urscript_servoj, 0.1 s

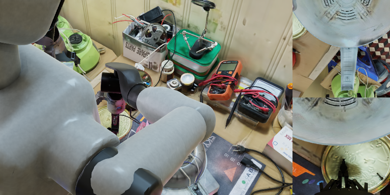R joints 57 -3 -106 -63 1 34 54, 301 91 17, -5 6 -100, 81 59 0, 5. L joints -27 70 57 -114 52 -3 -71, 349 351 144, 27 21 -94, -61 79 0, 62. Camera -109 -360 996, 48 37 -80, 61 -79 0
servoj([0.9916, -0.0526, -1.8568, -1.0955, 0.0154, 0.5883, 0.9366]) # right
rq_move(236) # right
servoj([-0.4776, 1.2159, 1.0017, -1.9954, 0.9001, -0.0577, -1.2334]) # left
rq_move(32) # left

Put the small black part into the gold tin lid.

servoj([0.9923, -0.0440, -1.8515, -1.1028, 0.0168, 0.5840, 0.9312]) # right
rq_move(182) # right
